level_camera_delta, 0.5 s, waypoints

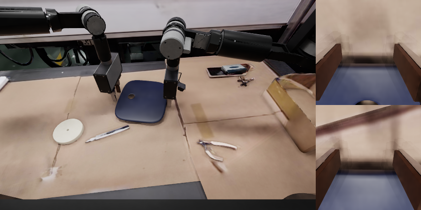R 48 473 427, 0 100 0, -14 0 -99, 46. L -184 474 460, 0 100 0, 14 0 99, 47. Base. Head 0 50. Camera 499, 0 77 64, 100 1 0

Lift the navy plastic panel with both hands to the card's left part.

R500474500500500500499 L500474500500500500499 B500500500 E500500
